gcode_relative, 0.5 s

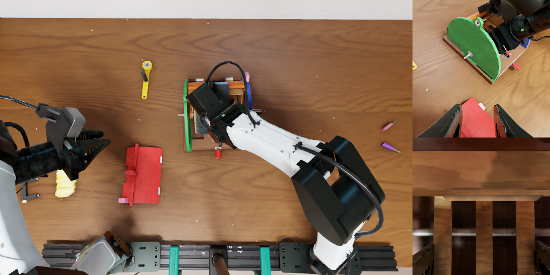R 373 7 50, 49 2 -87, 5 -100 0, 71. L 244 256 234, 51 -68 -53, -69 -69 21, 25. Camera 63 34 786, 32 0 -95, 1 -100 0

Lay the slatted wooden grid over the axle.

T1 G91 G1 X0.5 Y0.0 Z-0.3 A0.0 B0.0 C0.0 S84.0
T2 G91 G1 X0.0 Y0.0 Z0.0 A0.0 B0.0 C0.0 S24.7
